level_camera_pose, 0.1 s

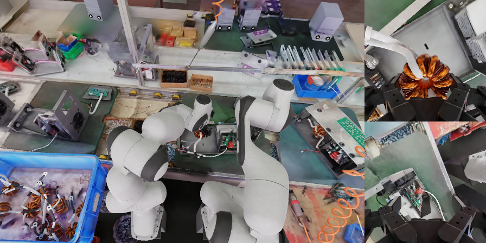R 353 825 467, 2 100 -1, -50 0 -86, 85. L 121 1063 596, 3 100 1, 88 -3 -48, 74. Camera 1195, 1 84 54, 100 -1 0
R588706367502600499450500414085 L530766399503600501588497452074

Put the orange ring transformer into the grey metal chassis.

L529767400502600502588499453034
